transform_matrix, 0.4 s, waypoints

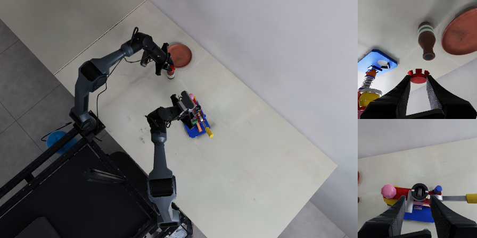R 388 -35 227, 70 -16 -70, -23 -97 -1, 42. L 479 212 156, 28 -42 -86, 83 56 0, 28. Camera 105 -255 1337, 18 20 -96, 73 -68 0
right matrix: 0.680 -0.230 0.696 0.388 -0.166 -0.973 -0.159 -0.035 0.714 -0.007 -0.700 0.227; gripper: 0.042
left matrix: -0.479 0.832 0.281 0.479 0.717 0.555 -0.422 0.212 -0.507 0.000 -0.862 0.156; gripper: 0.028

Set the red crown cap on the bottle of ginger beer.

right matrix: 0.680 -0.229 0.697 0.388 -0.165 -0.973 -0.160 -0.035 0.715 -0.006 -0.699 0.227; gripper: 0.041
left matrix: -0.526 0.792 0.310 0.490 0.679 0.611 -0.406 0.232 -0.511 -0.003 -0.859 0.145; gripper: 0.026
